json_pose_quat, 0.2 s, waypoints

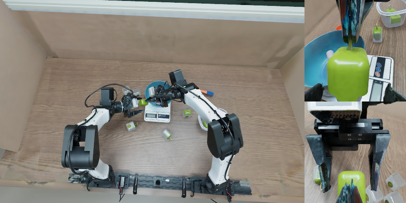R 359 78 201, -14 90 -41, 94 25 22, 3. L 359 115 150, 32 -88 -35, -94 -25 -22, 61. Camera -18 32 928, 46 3 -89, 5 -100 0
{"right": {"position": [0.359, 0.078, 0.201], "rotation": [0.364, -0.464, -0.701, -0.401], "gripper": 0.003}, "left": {"position": [0.359, 0.115, 0.150], "rotation": [0.270, 0.610, -0.549, 0.504], "gripper": 0.061}}

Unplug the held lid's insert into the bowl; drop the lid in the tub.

{"right": {"rotation": [0.363, -0.463, -0.702, -0.401], "gripper": 0.000}, "left": {"gripper": 0.057}}
